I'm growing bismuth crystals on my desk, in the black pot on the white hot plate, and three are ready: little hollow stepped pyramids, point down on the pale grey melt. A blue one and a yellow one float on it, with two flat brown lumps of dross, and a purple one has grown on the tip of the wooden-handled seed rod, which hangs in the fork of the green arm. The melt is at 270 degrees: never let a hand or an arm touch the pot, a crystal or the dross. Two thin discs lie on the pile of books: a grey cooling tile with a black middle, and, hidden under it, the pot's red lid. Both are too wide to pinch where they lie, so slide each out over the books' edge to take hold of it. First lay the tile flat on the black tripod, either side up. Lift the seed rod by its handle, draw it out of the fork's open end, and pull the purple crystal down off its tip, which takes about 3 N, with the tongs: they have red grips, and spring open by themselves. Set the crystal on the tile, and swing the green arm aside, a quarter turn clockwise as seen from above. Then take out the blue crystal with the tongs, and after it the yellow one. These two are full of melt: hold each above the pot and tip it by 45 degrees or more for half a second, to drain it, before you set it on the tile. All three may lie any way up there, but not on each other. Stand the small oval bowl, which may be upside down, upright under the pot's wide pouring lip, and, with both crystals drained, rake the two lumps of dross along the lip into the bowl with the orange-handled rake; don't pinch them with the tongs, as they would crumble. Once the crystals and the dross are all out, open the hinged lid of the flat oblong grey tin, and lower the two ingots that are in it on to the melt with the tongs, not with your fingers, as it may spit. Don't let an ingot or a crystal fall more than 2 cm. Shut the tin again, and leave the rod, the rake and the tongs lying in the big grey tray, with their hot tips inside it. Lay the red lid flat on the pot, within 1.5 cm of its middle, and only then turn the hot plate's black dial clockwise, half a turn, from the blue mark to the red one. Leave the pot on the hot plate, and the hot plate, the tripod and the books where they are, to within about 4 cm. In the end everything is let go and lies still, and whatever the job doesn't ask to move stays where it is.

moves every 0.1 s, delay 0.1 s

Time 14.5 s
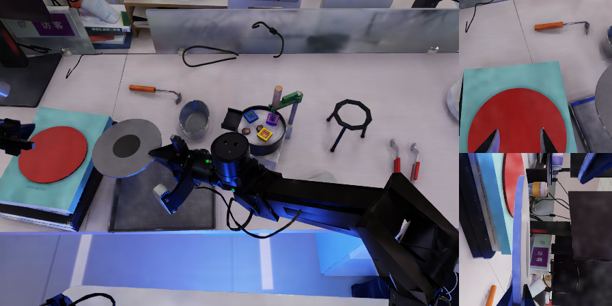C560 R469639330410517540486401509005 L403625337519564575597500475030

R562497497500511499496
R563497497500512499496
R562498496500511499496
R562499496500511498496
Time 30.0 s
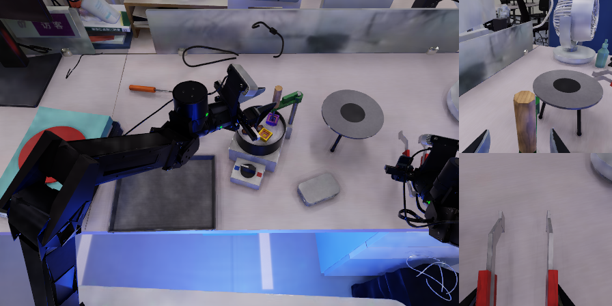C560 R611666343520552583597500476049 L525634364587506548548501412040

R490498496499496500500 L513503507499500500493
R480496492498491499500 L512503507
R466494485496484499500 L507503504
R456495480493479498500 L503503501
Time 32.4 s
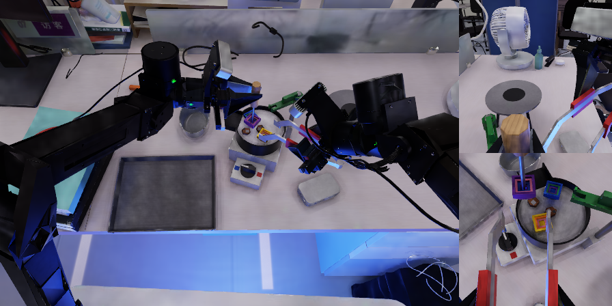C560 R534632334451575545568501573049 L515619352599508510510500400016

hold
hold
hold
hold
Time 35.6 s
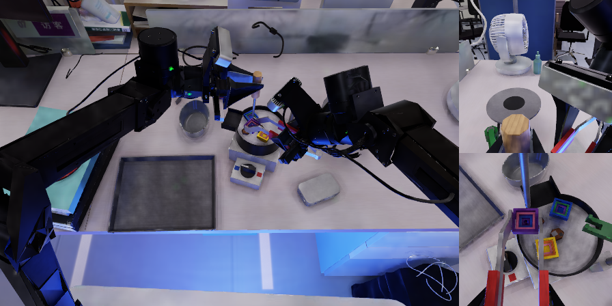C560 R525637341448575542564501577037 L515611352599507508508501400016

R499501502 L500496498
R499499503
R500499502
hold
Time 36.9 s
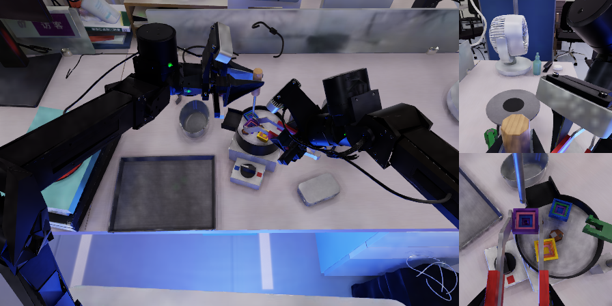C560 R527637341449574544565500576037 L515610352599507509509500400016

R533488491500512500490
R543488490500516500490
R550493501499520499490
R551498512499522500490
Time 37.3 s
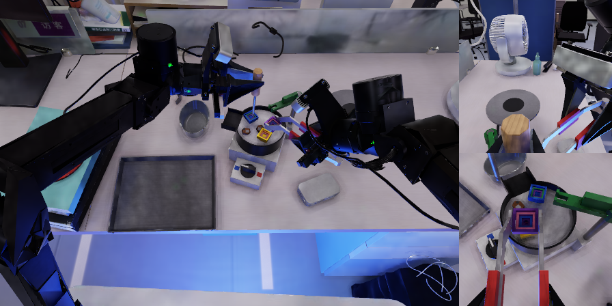C560 R540632338456572553576500564037 L515610352599508509509500400016

R549503524499523500490
R546503530499524500490
R545500534500523500490
R546497534501524500490
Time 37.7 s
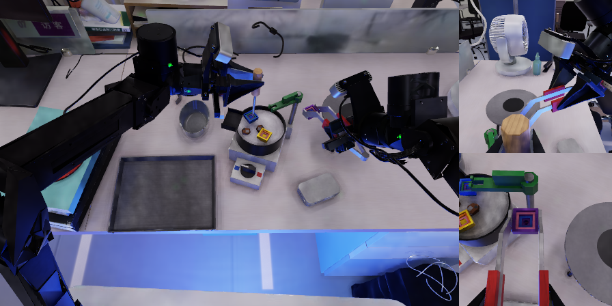C560 R560634349475574563593501537037 L515610352599508509509500400016

R546495533501522500490
R545496533501521500490
R535504526501516499490
R524513519501511499490
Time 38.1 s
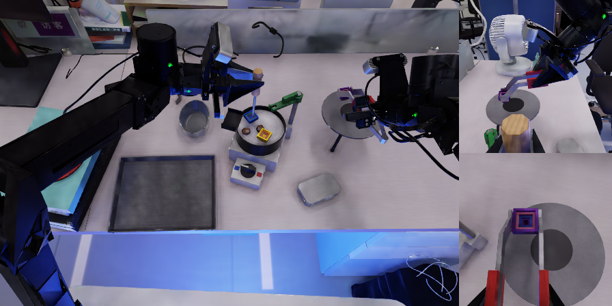C560 R574634358489573567599501516037 L515610352599508509509500400016

R512517510500506500490
R505519505500503500490
R503515502
R503510503
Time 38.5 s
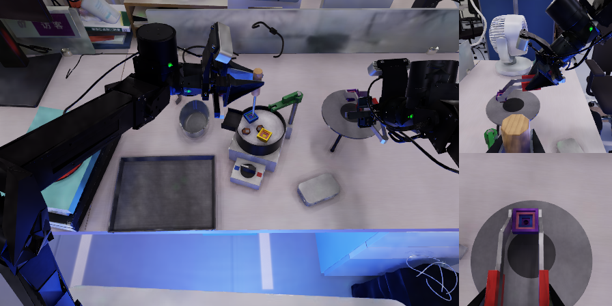C560 R576641360491573567599501513037 L515610352599508509509500400016

R503507503
R503508502
R503506501
R503503502
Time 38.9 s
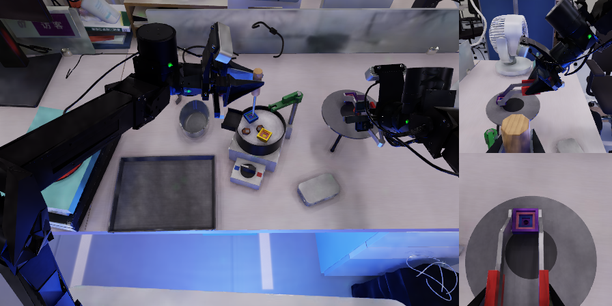C560 R576643360491573567599501513037 L515610352599508509509500400016

R503500502501502499514
R503500502500502499505
R503501501
R503502500
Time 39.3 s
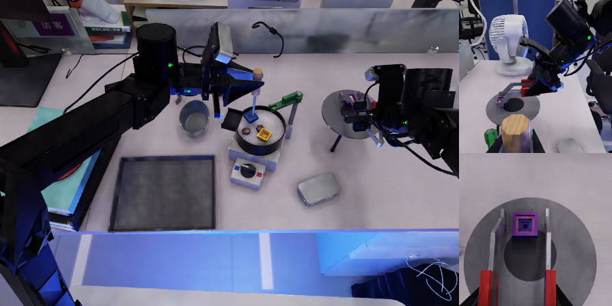C560 R576643361491572568599501512044 L515610352599508509509500400016

R503502500
R503502500
R503502500
R503502500
R502502499
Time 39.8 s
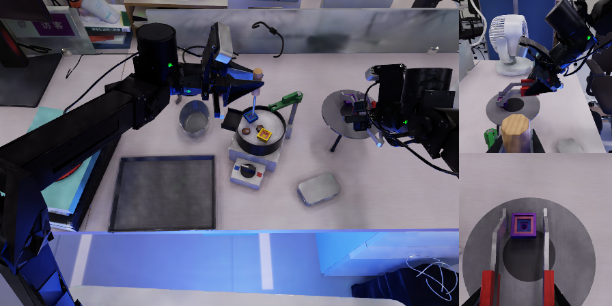C560 R576643361492573568599500511044 L515610352599508509509500400016

hold
hold
hold
R501490499 L495509498499499506490
R501480499 L489517495498499512490
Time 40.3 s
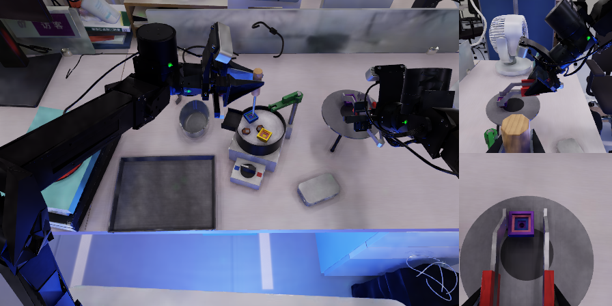C560 R577641361492573568599500511044 L514612351599512509509499400016

R502471493501499500500 L481530492497499521490
R503469485502498500500 L475539489496498528490
R504483473503495501500 L470548486495498533490
R504498465503493501500 L468551483494498535490
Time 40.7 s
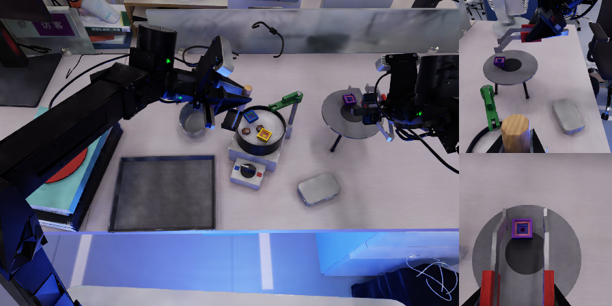C560 R578632354490571570599501513044 L505625347589545510512499401016

R503507469502493501500 L467551482494499536490
R501504480503495500500 L466551482494499536490
R500500492503496500500 L467551482493499536490
R499499498 L466552483492499536490
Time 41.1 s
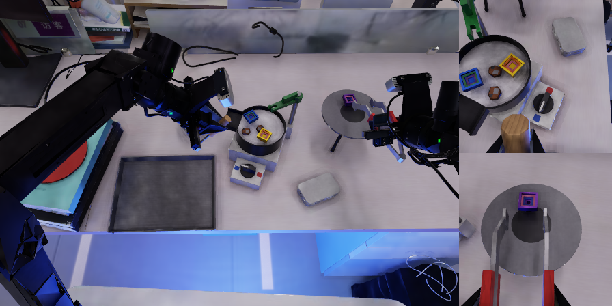C560 R579634346487570570598501517044 L494640342564577509515499401016

L466551483493498536490
L466549483493498535490
L466549483493498535490
L465549482492497535490
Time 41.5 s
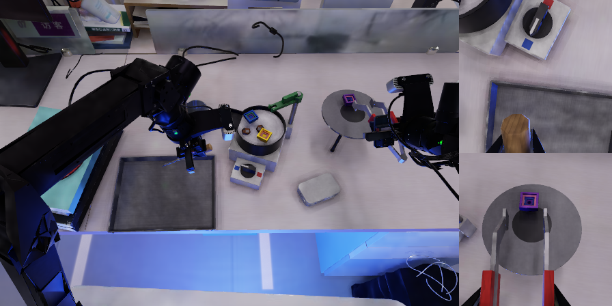C560 R579634347486570570598501518044 L482657337524597505516501401016

L470544485493497529490
L477538488495498523490
L486532493497498513490
L493530496498499506490
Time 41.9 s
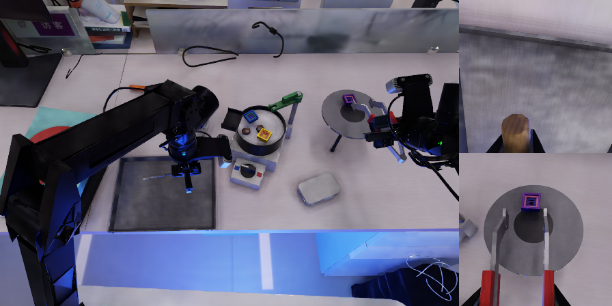C560 R578634347486569571598501519044 L474671332495600500517501401016

L497523499
L498518500
L498514500
L497514499
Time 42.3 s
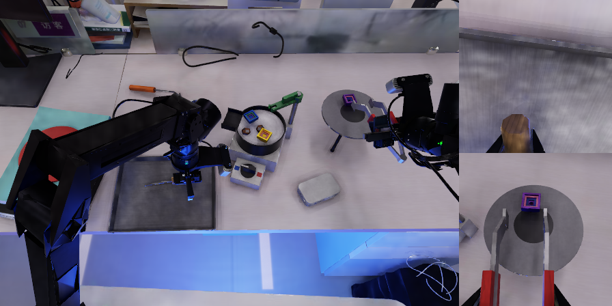C560 R579634347485569571598501519044 L474678332495600500517501402016

L497510498
L497506498
L497504498498499502515
L497504498498499502515
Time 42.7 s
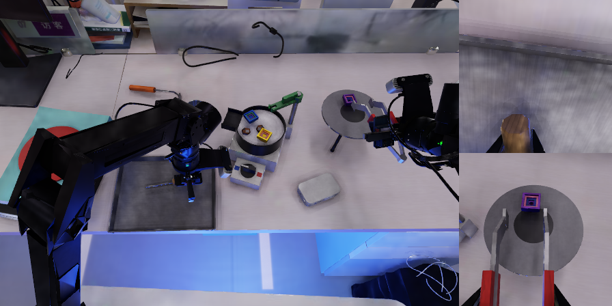C560 R579634347485569571598501519044 L474679333495600500518501402017

L497504498498499502513
L497503497
L496503497
L496503497
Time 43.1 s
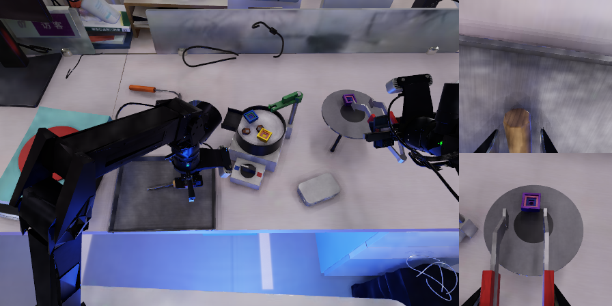C560 R579634347485569571598501519044 L474679333494600500518501402030

L497503497
L497503497
L496503497
L496503497
L497503497
L497503497
L496503497
L496503497
L497503497
L497503497
L497503497
L496503497
L496503497
L497503497
L498502498
L498502498
L498502498
L497502498
L497502498
L498502498
L498502498
L497502498
L498502498
L498502498
L497502498
L497502498
L498492498
L498481497
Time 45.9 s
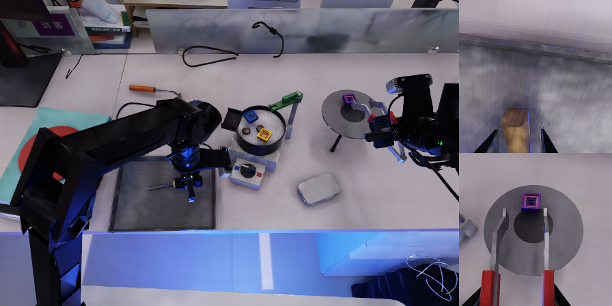C560 R579634347485569571598501519044 L473679332494600499518500402030

L500467498500499500500
L502459498501498498500
L520460503507491490495
L536465508511485483495
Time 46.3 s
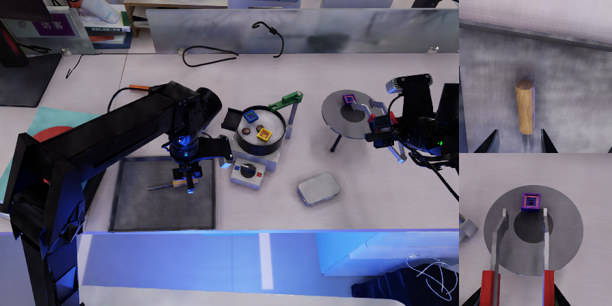C560 R579634347485569571598501519044 L478664334500600506525506403027

L551467513515480477492
L555467516517478475494
L558469517518476474490
L559470517518476473493
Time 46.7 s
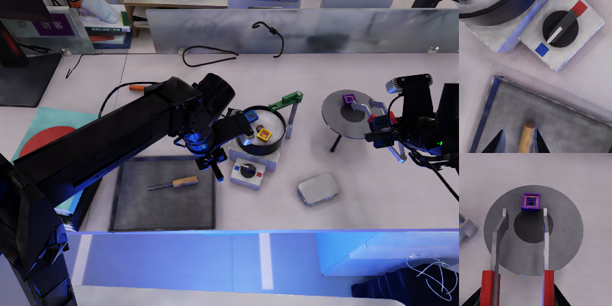C560 R579634347485569571598501519044 L495654338522594526548513413017

L561472520519476473491
L561472524519475473494
L558475531519475473495
L555481537519476474500
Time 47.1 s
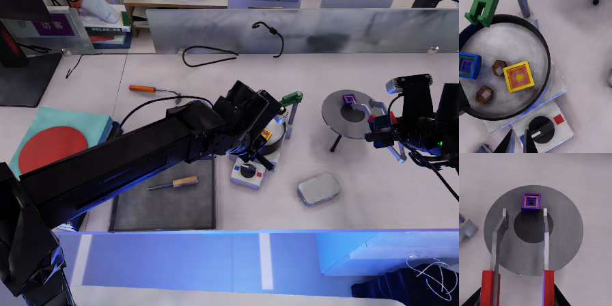C560 R579634347485569571598501519044 L521645346539571558576510436004

L543487538516479478495
L533488536514483481500
L513495531509489488500
L498502527505494493500
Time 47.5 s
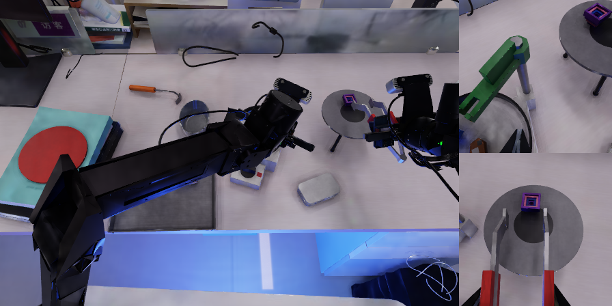C560 R579634347485569571598501519044 L532644357540555573587502451000

L488502524503498497500
L485501523
L488500522
L491500522
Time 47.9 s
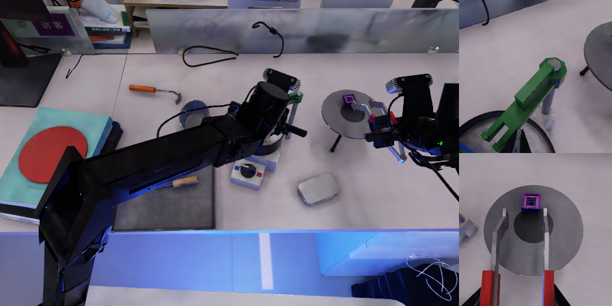C560 R579634347485569571598501519044 L527645366539553575588500453000

L495499524
L497499526
L500499526
L503499525
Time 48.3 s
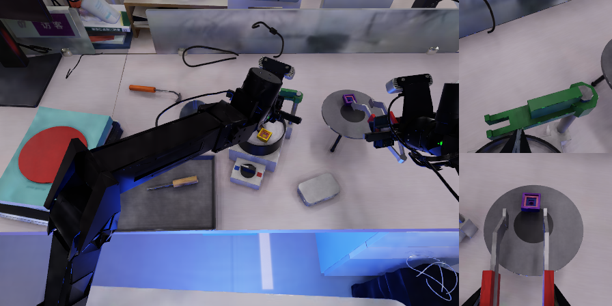C560 R579634347485569571598501519044 L526644374540553575588500453000

L508501523
L511501522
L513502517
L513502514
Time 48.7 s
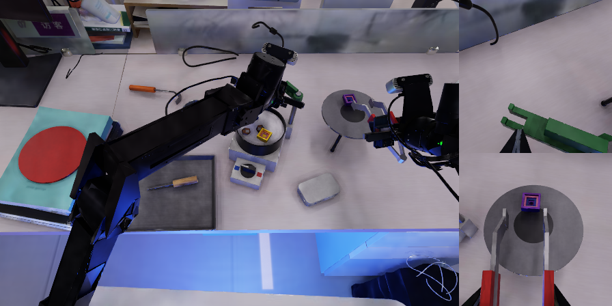C560 R579634347485569571598501519044 L530644382540553575589500453000

L508502508
L504502503
L498497494
L493491487
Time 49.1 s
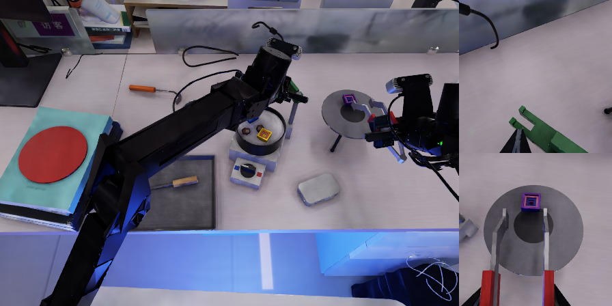C560 R579634347485569571598501519044 L530645382538555574589501454000

L490485485
L492477489503500498500
L497483495503500498500
L500492499
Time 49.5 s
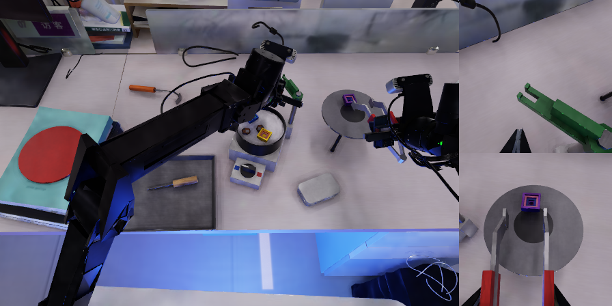C560 R579634347485569571598501519044 L527641379539554574588500453000

L500496501
L500495501
L500495501
L500495501
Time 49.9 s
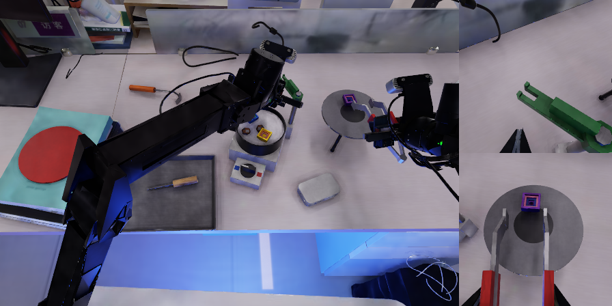C560 R579634347485569571598501519044 L527641378539555574588501453000

L500495501
L501493501
L501492502
L501493502
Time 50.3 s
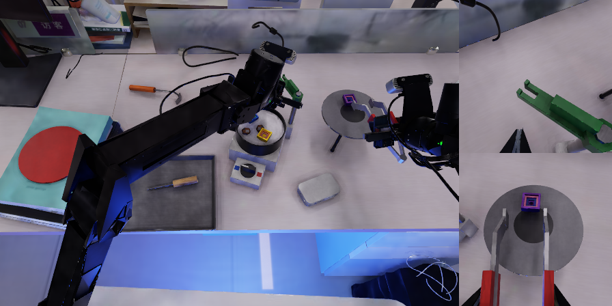C560 R579634347485569571598501519044 L527641378539555574588501453000

L501493502
L501493502
L501493502
L501493502
L501493501
L500495501
L500497500
L500497500
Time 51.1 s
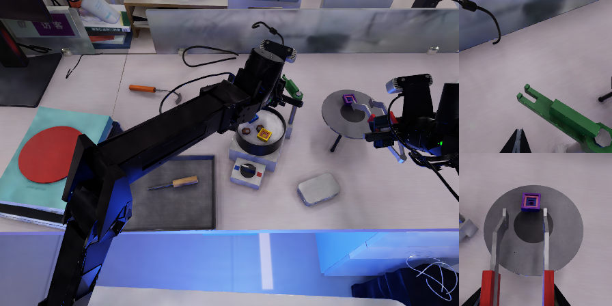C560 R579634347485569571598501519044 L527640379539553575589500453000

L500497500
L500498500
L500498500
L500498500
L500498500
L500498500
L500498500
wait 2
R491501499499499500500 L491499496500502500500
R481502497499497500500 L483498493500504501500
R466505494498494499500 L471497488500508500500
R458507492497492499500 L461498486500510500500
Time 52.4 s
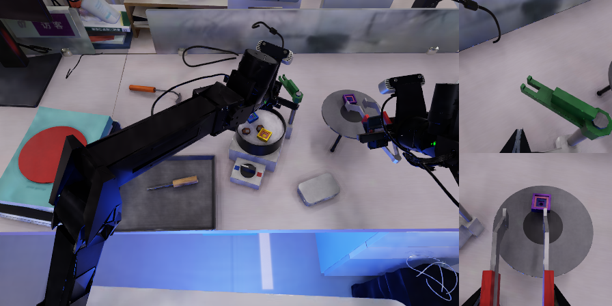C560 R572635346483570569597500524044 L522639375542554573586501449000

R449506490497490499500 L453498482500513501500
R444505489496489499500 L450498479500515501500
R441504494496488498500 L449498476499517501500
R441501499496489498500 L448499475499517501500
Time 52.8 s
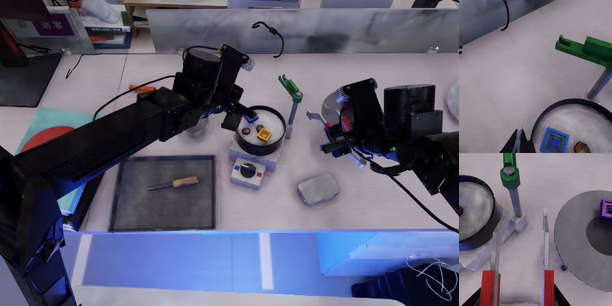C560 R547636344472573562591500542044 L498637368554554564576501435000

R444502508497491498500 L449500474499517501500
R447506514497492499500 L451502473498516502500
R457510517498495499500 L459504476498515502500
R465510518499497499500 L466505478497513501500
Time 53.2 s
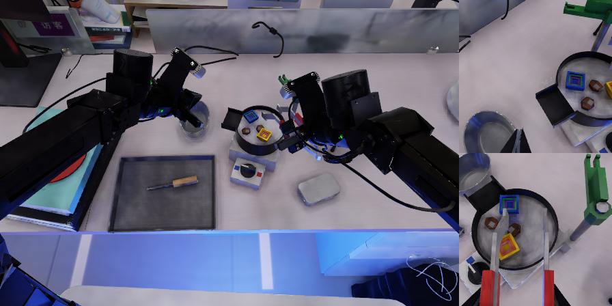C560 R527639349466576556586501552044 L478635361562555556565503424000

R476507515500498499500 L478506483497510500500
R484504512 L486506487497508500500
R493501506 L495505491498505500500
R497499503 L500505494497503499500
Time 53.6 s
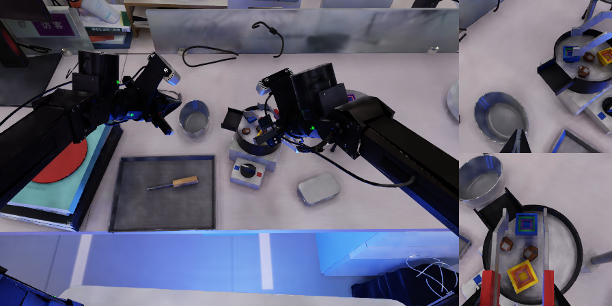C560 R522641352465576555585500553044 L473635358565556551560503420000

R499499502 L501504496498502499500
R499499502 L501505496497502499500
R499498502 L502505497497502499500
R499498501 L502505497497501499500
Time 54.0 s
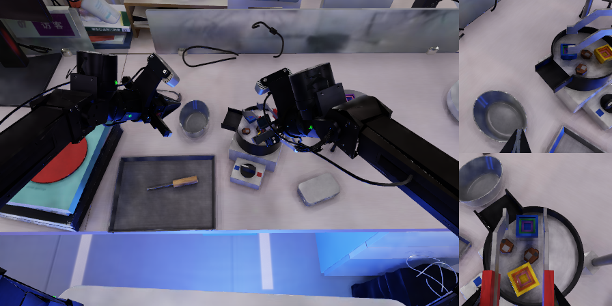C560 R522641352466576555585500553044 L473635357566556550559503419000

R499499501 L502504497
L501504498
L500504498
L500504498
L501504498
L501504498
L501504498
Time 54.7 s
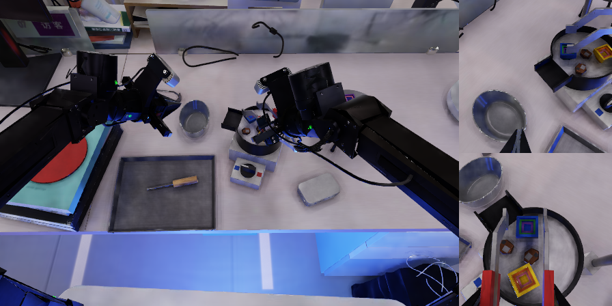C560 R522641353466576555585500553044 L473635357566556550559503419000

L501504498
L500504498
L500504498
L501504498
L501504498
L500504498
L500504498
L501504498
L501504498
L501504498
L501504498
L500504498
R500506501499500501500 L500504498
R500512501 L501504498
R500515501 L501504498
R500514499 L500504498
R500511500 L500504498
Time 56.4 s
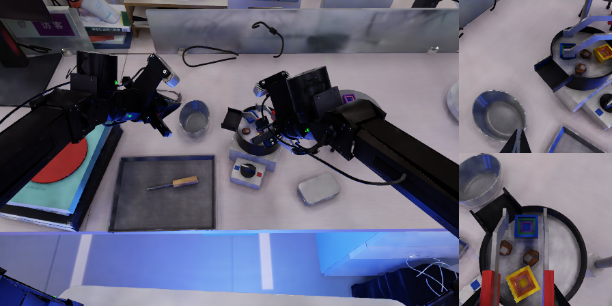C560 R522645353466576555585500552044 L473635357566556550559503419000

R500511499 L501504498
R500508499 L501504498
R501505499 L501504498
R501502499500500501476 L500504498
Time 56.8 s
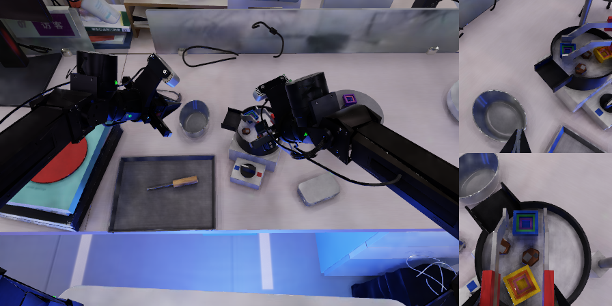C560 R522647353466576556585500552040 L473635357566556550559503419000

R501503499499500500476 L500504498
R500502498499500500484 L501504498
R501502498499500500484 L502503498
R501502498499500500484 L501504498
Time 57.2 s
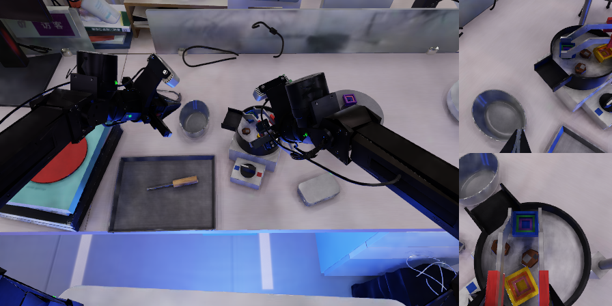C560 R522647353465576556585500552037 L473635357566556550559503419000

R501502498 L501504498
R501502498 L501503498
R501494498 L501504498
R501485498 L501504498
R500482496504500493490 L501504498
R498481495510500487490 L501504498
R498487494514500480490 L501503498
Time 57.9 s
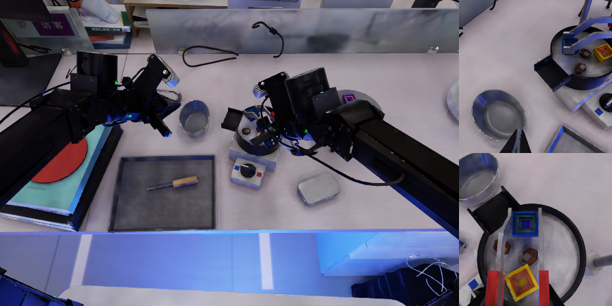C560 R521643352474576559585489552037 L473635357566556550559502419000

R499490495516500477490 L501503498
R501493496517501475490 L501503499
R502493496518501475490 L501503499
R503493497519502475490 L501503499
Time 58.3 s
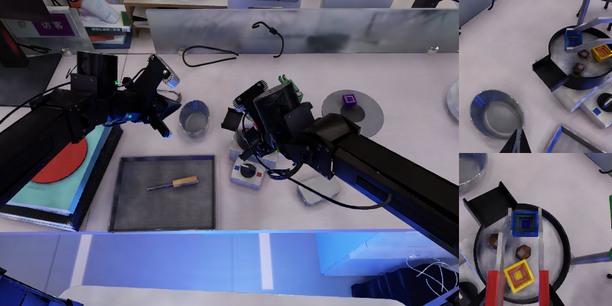C560 R519641349495569573575454548037 L473635357566556549559502419000

R503493497519502475490 L501503499
R503494498519502475490 L500503499
R503496498518502475490 L500503500
R504496499516502478490 L500502500
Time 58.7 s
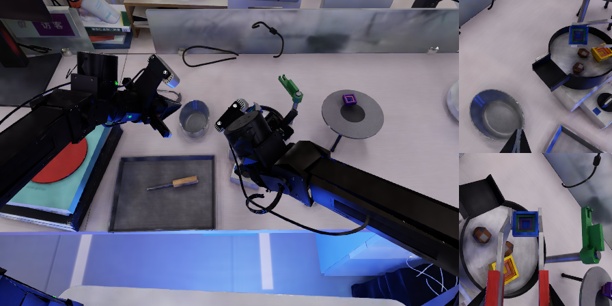C560 R518641347511554584558428538037 L473635357566556549559502419000

R504494499514503482490 L501502499
R504494500509503490490 L501502499
R504495501505503495490 L500502499
R504496501502502498490
